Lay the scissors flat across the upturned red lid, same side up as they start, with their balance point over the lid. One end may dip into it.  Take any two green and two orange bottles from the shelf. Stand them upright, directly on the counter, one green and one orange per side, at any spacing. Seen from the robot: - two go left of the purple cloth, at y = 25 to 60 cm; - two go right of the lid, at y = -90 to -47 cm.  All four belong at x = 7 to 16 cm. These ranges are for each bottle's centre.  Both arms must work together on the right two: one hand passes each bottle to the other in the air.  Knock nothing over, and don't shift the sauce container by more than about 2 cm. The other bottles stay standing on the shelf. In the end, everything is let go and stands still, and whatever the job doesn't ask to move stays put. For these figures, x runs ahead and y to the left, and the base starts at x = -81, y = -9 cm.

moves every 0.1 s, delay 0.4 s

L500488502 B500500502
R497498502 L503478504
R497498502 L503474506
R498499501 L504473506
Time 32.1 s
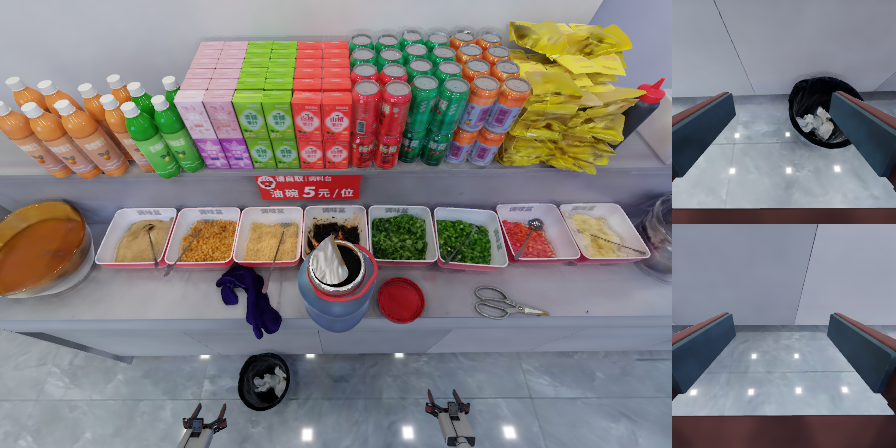C557 R594808271502568573600497499078e596764125 L393815262500567575600501499079e386766114 E500519

L504473505
L503473505
L503473506
L503473506
L503473505
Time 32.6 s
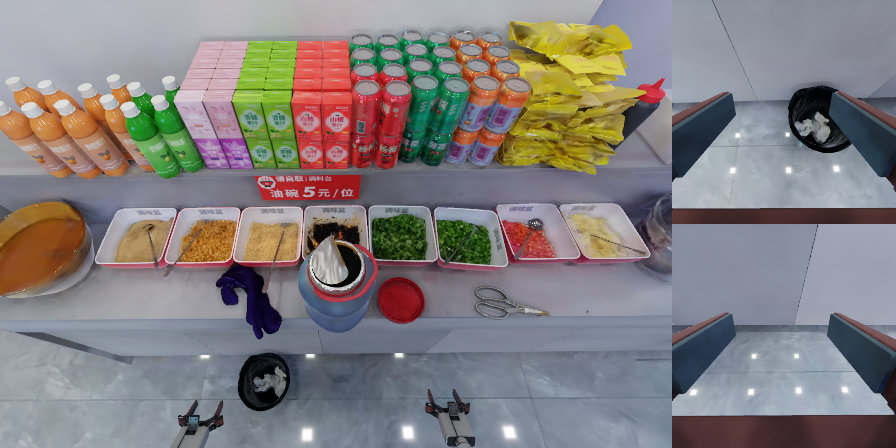C557 R594808271502568573600497499078e596764125 L393804264500567574600501499079e385766117 E500519

L504472506
R503488498498504502500 L504462508
R506476496496509504500 L504451510
R506471497496510505500 L504447511
R505470497496509505500 L504445512
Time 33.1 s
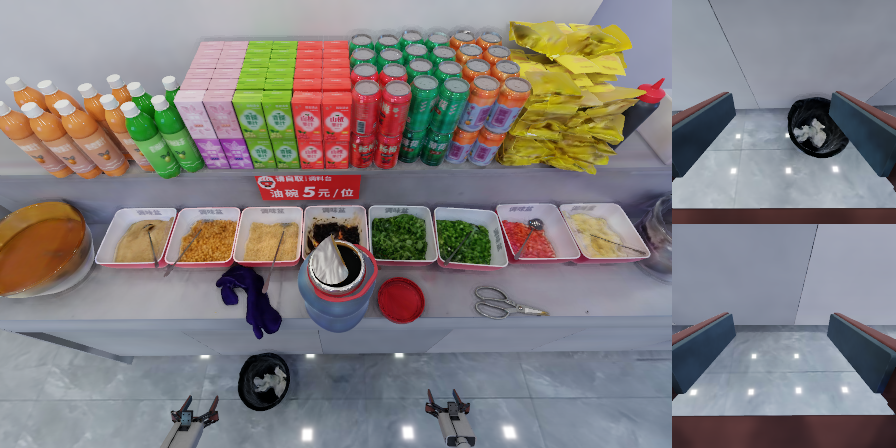C557 R594808271502568573600497499078e596764125 L394789266500567574600501499079e384765125 E500519

R506470497496509505500 L504446513
R507471497496510505500 L504446513
R506471497496510504500 L504446512
R506470498496509504500 L504446513
R506470497496509505500 L504445515
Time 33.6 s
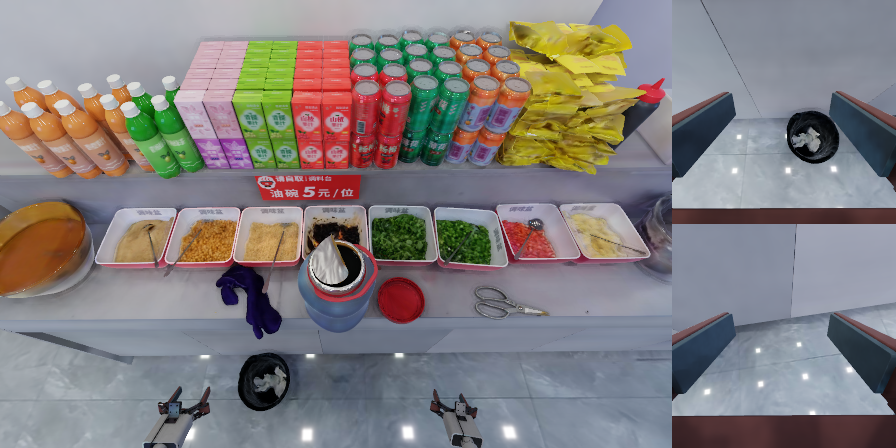C557 R596796268508575566599504484078e591763131 L394764271500567574600501499079e384761142 E500519

R507470497497510505500 L504445515
R506470497496510505500 L504446516501500500468e510470543
R506470497496510505500 L504446517502500500468e511468541
R506470497496509505500 L504447517503501499477
R506471497496509505500 L504448517503502499500
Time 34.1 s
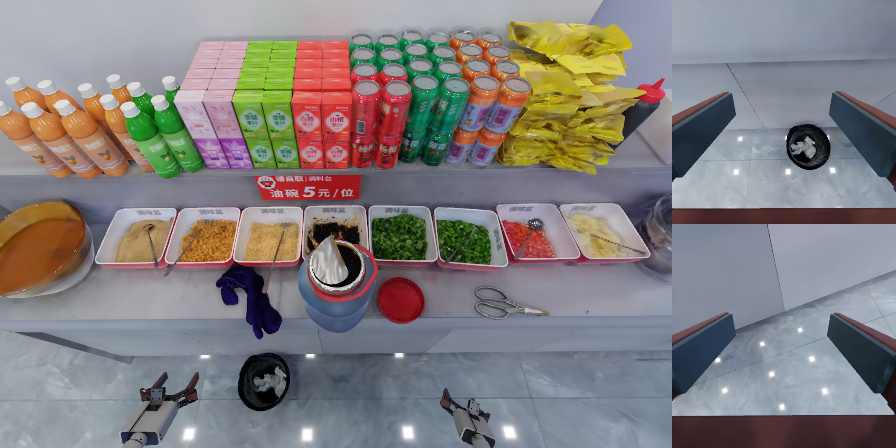C557 R600780265513581557592511463078e587759145 L395732278500567574600501499079e385748167 E500519

R506470497496510504500 L504448518504501499500
R506470498496510504500 L503448519504501499500
R506471498496509505500 L504449519503501500500
R507471497496509505500 L503448520504501500500
R507470497497510504500 L504448521504501499500
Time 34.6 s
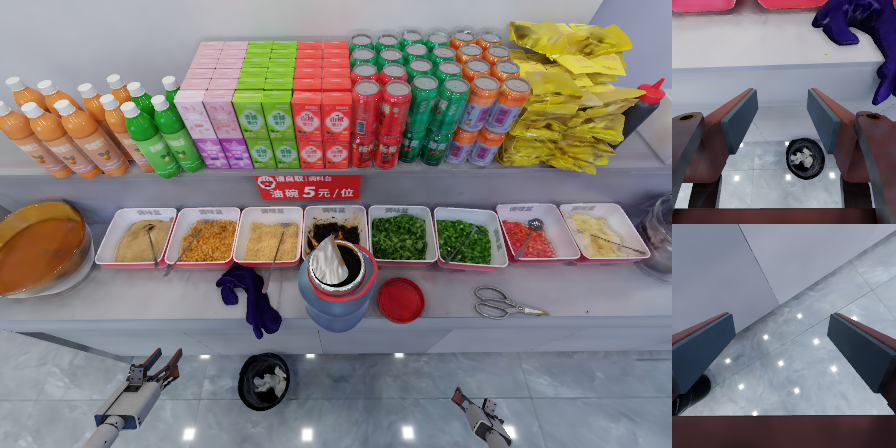C557 R603766262515587547584515447078e585752158 L396707286501564577600501498046e387733185 E500519

R506470496496510505500 L504450521504501499500e506461521
R506471497496509505500 L503449520504501500500
R507470498496509505500 L504449520503501500500
R507471496496510505500 L504450521503502499500
R507470496496510504500 L504449521504502499500
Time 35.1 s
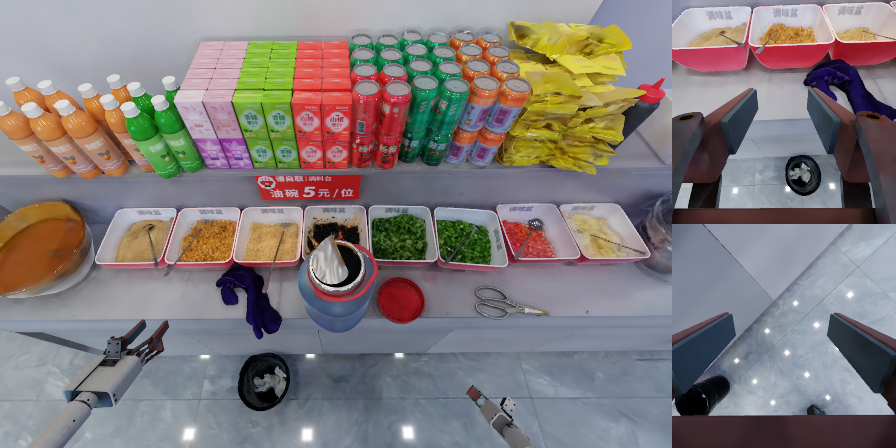C557 R607750259514592536569517430078e585740174 L397678298503558581600501496046e387711199 E500519

R506471497496509504500 L503450520504501500500
R507471497496509505500 L503450520503501500500
R507470497496510505500 L504449520503501500500
R507470497496510505500 L504449520504501499500
R507471496496509505500 L504452519507501499500
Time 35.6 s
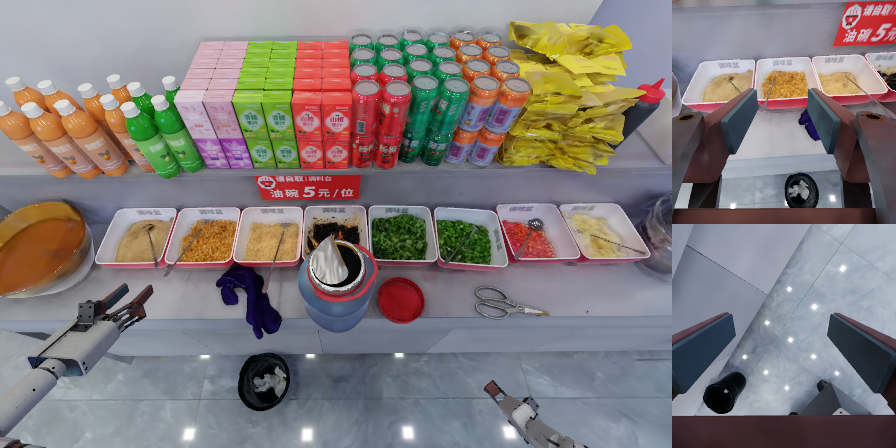C557 R610735257512596525554515417078e587726187 L398651309505553585600500494046e388689207 E500519

R504481498497505502500 L503471511501501500500
R504481498497506502500 L503472511502501500500e491473499
R503486497498505502500 L502476509500500500500
R504482497498505503500 L503472511502500500500
R502487497498504502500 L503476510500501500500
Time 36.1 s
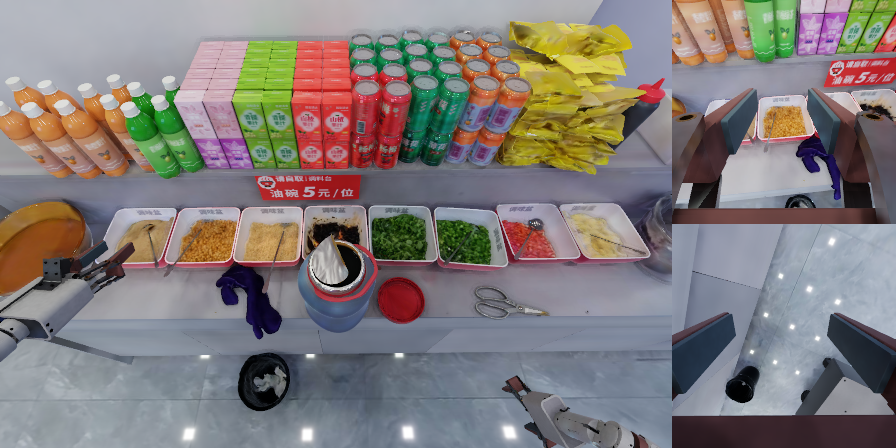C557 R613722255507598517539513409078e589712193 L399629319508546588600500492046e388670209 E500519

R503481498497505503500 L503473511502501500500
R503486497497504503500 L503477510499501500500
R503484499499504502500 L504479508500500500500
R502490497499503501500 L503483507498500500500
R502487498498504502500e507480495 L503480508498501500500
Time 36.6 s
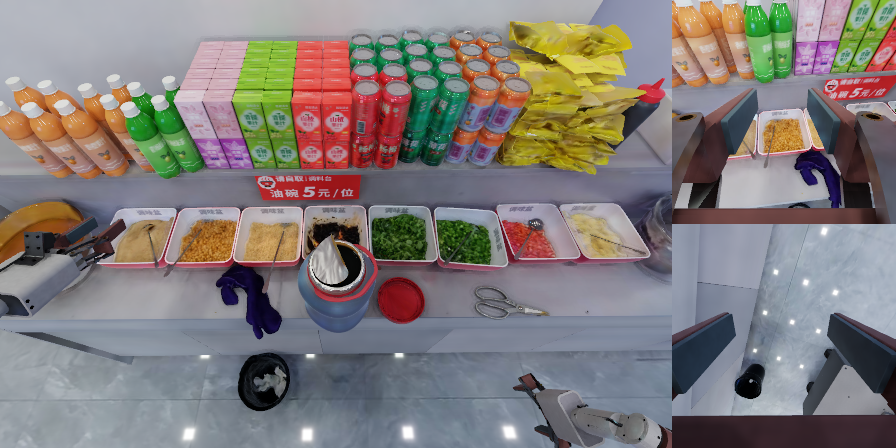C557 R615714253503599510528509405078e590700192 L400614325509542590600500490046e386656209 E500519

R503486497497505502500e508478496 L503476510
R504487497498503501500 L503480508500501500500
R501492498 L503489504
R500497500 L503497501
L503500500
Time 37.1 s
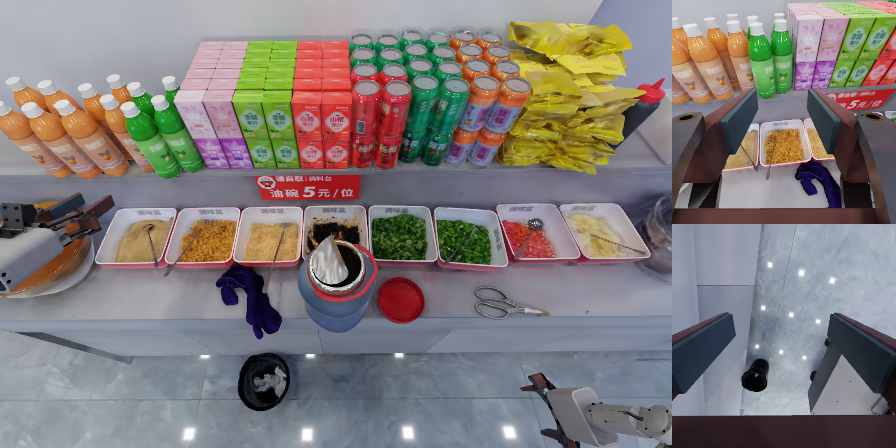C557 R616708252501600508521508403078e591691191 L400604328508542590600500491046e386645209 E500519

L503501500
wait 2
B505499500
B510499500
B515499500
B518499501
B519499501
B519498500
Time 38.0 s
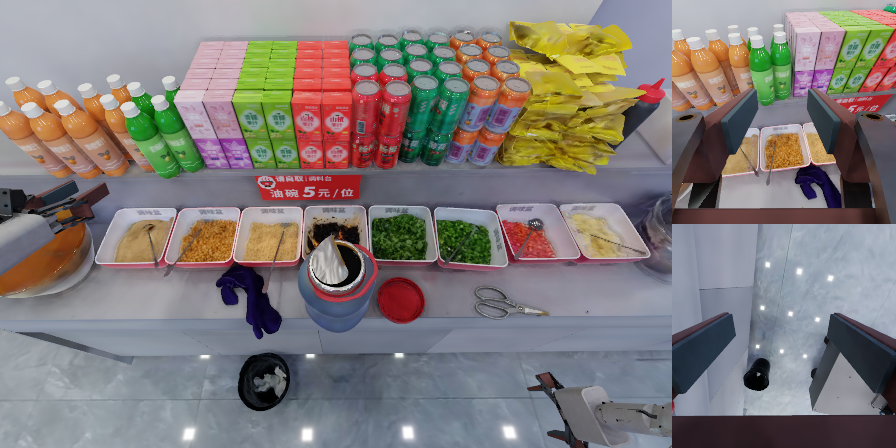C557 R617706252500600507519507402078e592686191 L400600330509542591599500490046e386639210 E500519

B519498500
B519498500
B519498501
B519498501
B519498501
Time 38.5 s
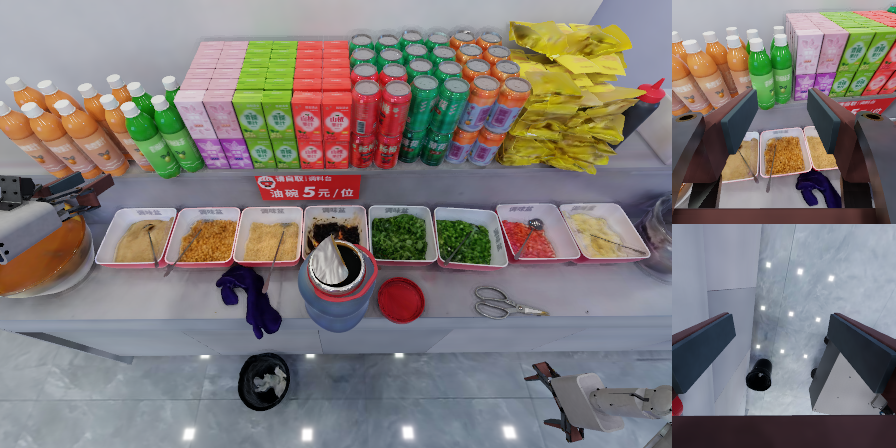C557 R617706258500600507519507402078e592686196 L400600336509542590599500490046e386639215 E500519

B519498500
B519499500
B519499501
B519499501
B519498500
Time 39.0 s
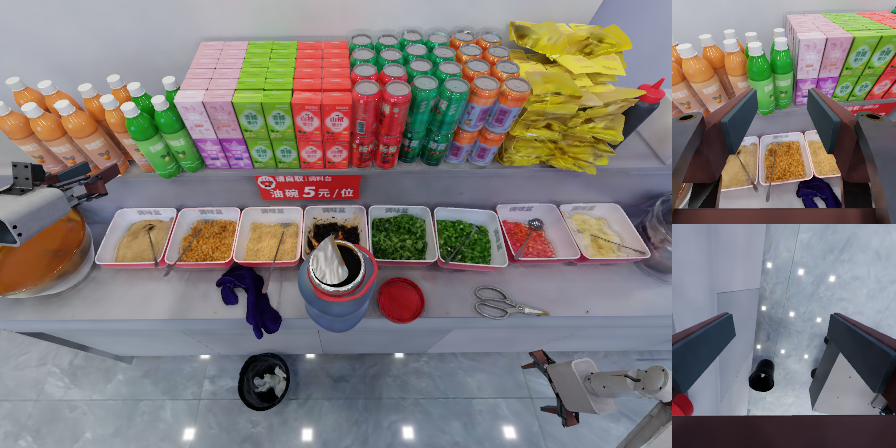C557 R617706264500600507519507402078e592686203 L400600342509542591599500490046e387639221 E500519

B519498500
B519498500
B519498500
B519498501
B519498501
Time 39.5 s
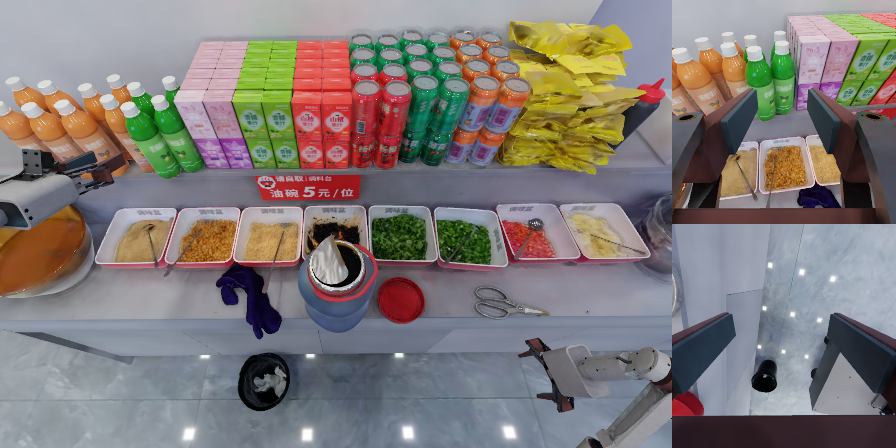C557 R618706270500600507520507402078e593686209 L401600348509542591600500490046e387639227 E500519

B519498500
B519499500
B519499501
B520499501
B520498501
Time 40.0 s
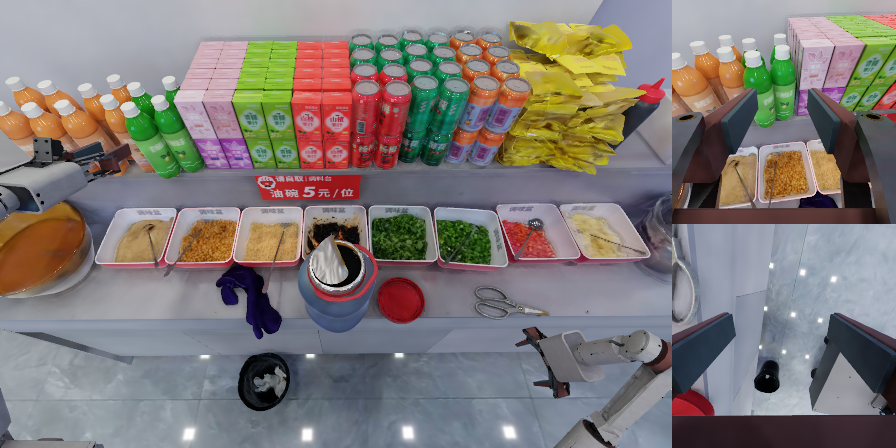C557 R618706276500600507520507402078e593686215 L401600354509542591600500490046e387639233 E500519

B520498500
B519498500
B519498500
B519498501
B519498501
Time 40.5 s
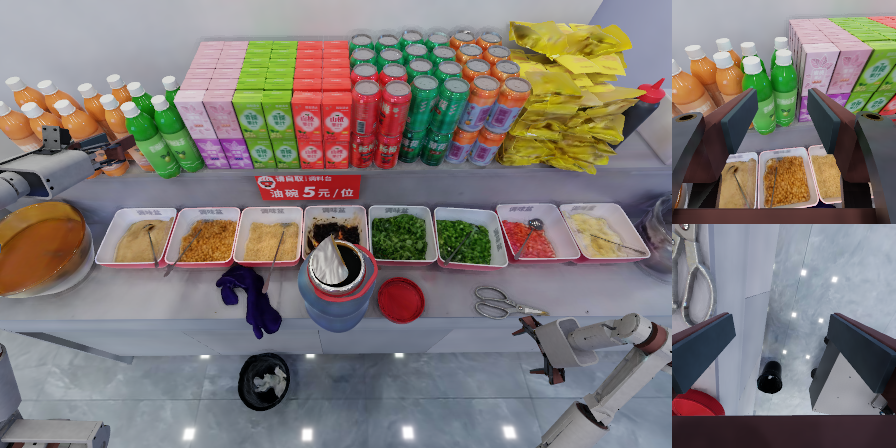C557 R618706284500600507520507402078e593686222 L401600361509542591600500490046e388639240 E500519

B519498500
B519499500
B519499500
B519499501
B519498501
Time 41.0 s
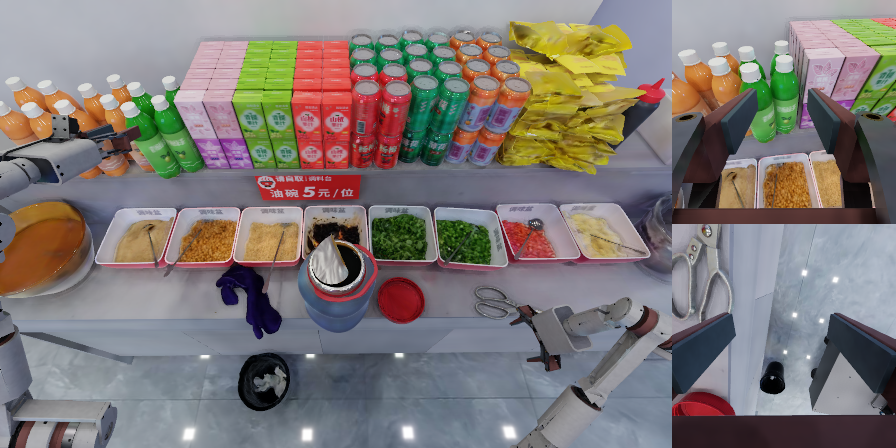C557 R618706289500600507520507402078e594686228 L401600366509542591600500490046e388639245 E500519

B519498501
B519498501
B519498500
B519498500
B519498500
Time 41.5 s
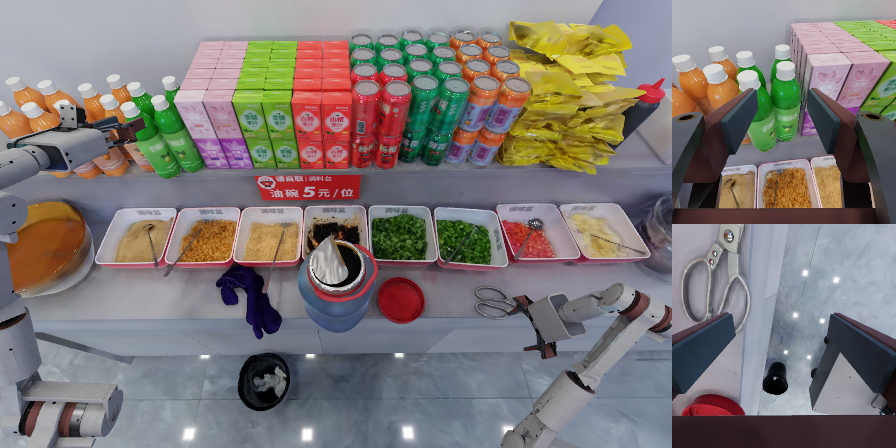C557 R619706296500600507520507402078e594686235 L401600373509542591600500490046e388639252 E500519

B519498501
B515499500
B510499500
B505499500
hold
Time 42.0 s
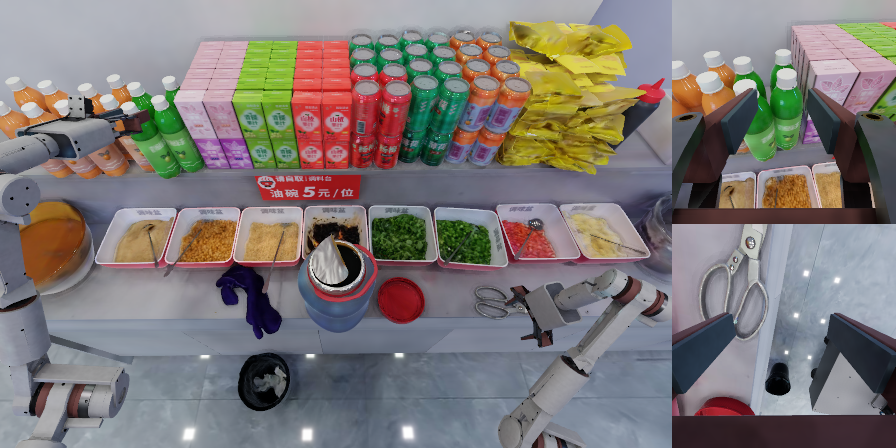C557 R619706302500600507520507402078e594686240 L402600379509542591600500490046e389639257 E500519

hold
hold
R500506501500500500460 L501501504
R500512503500499500460 L502502508
R499515504500499500460 L502504511
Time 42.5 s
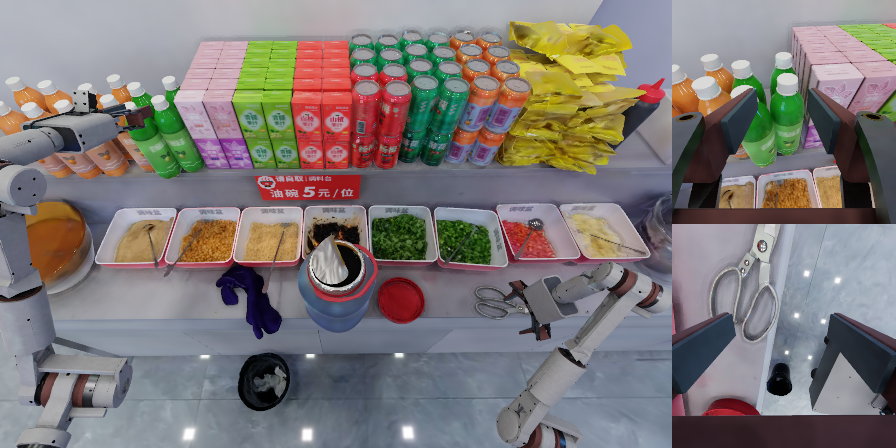C557 R619706305500600507520507402078e594687243 L402600381508542591600500491046e389639260 E500519

R499515504500499500474 L503506513
R499514503499499500490 L504506516
R500515502 L504508519
R500514501 L504508520
R499514501 L504509519
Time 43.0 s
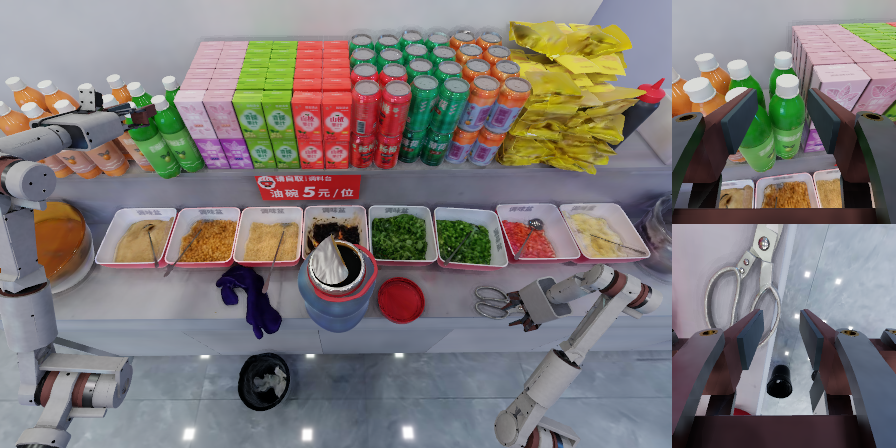C557 R619711306501600508521507402030e593688241 L402602385509542591600500490046e389639260 E500519

R499509500 L503507517
R500507500 L502506515
R500505499e504499494 L501503511
R500505500e504501495 L500503507
R501502499 L501501504
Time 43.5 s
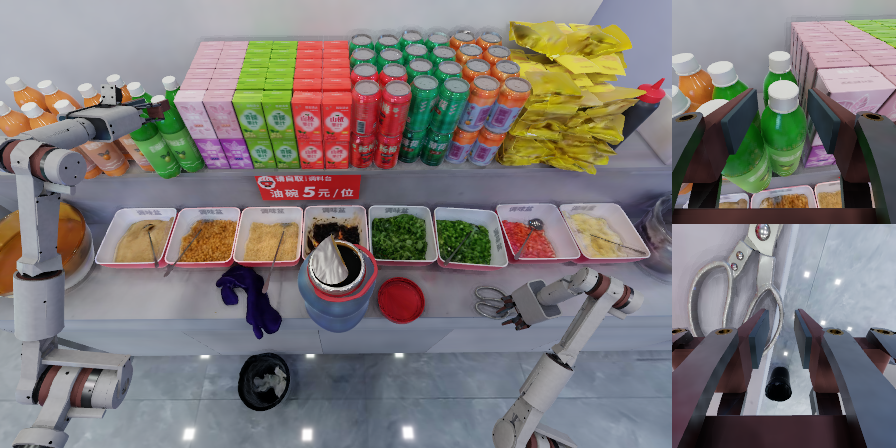C557 R619718307501600507521507403024e592690238 L404606395509541591600500491046e391635260 E500519

R500502500 L500501503
R500501500500500500477 L500499502500500500460
R500499500500500500477 L500499500499500500460
R500499500500500500488 L500499500499500500467
R500499499500500500494 L500498500500500500472
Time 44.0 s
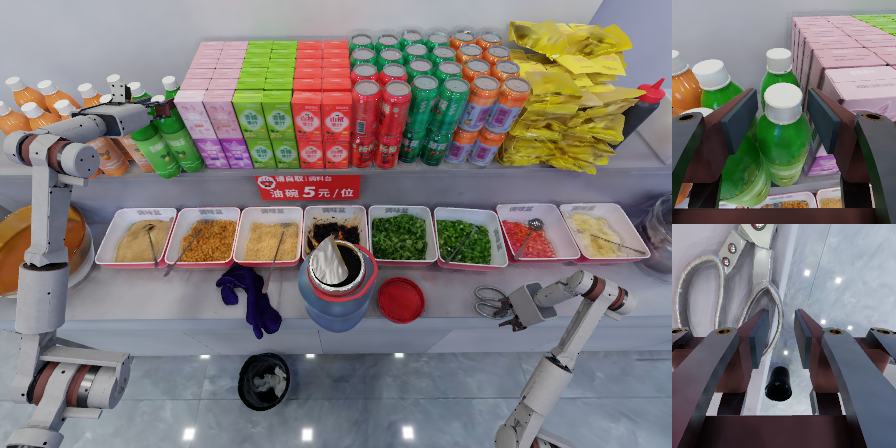C557 R619721307500600507521507403024e593690236 L405609400509542591600500491046e392632261 E500519

R500499500500500500495 L500499500500500500473
R500500500500500500495 L500500500500500500473
R500494499 L501493497
R500487499 L502487495
R500484499 L502485495
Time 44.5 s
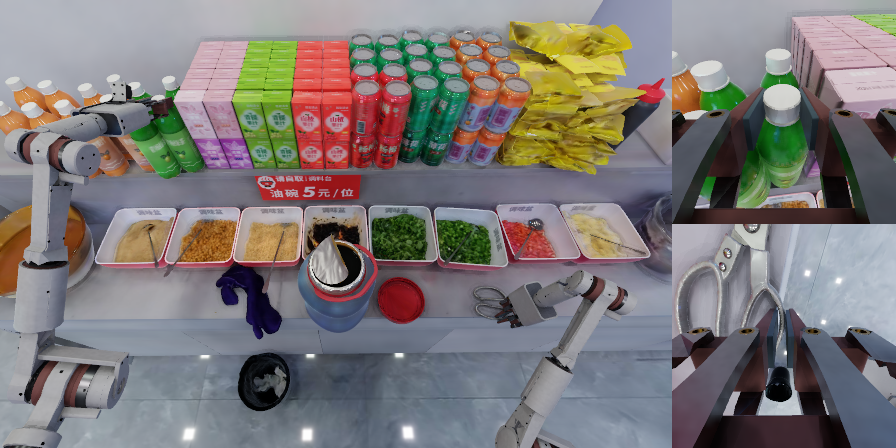C557 R619721308500600507521507403007e593689235 L405609400509542590600500491028e392631261 E500519

R500482498 L502482495
R501490499 L501488497
R501497500 L500495499
hold
hold
hold
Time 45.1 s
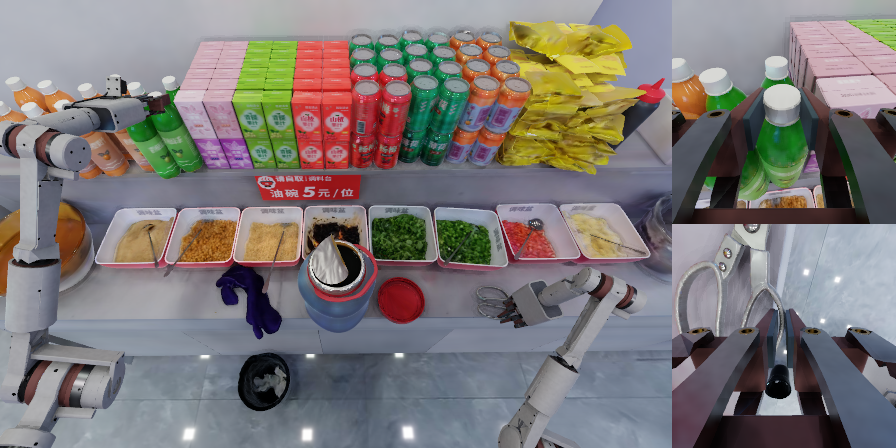C557 R618716306500600506521506402007e593686236 L406604398509543590600500491028e392629260 E500519

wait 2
R497494500 L500499489
R495489500 L500499478
R491488501 L501500471
R487489501500499500495 L500500468
R488491501 L499501474
R485493502500497500495 L495504473
R480495501500495500495 L491507470500502500490
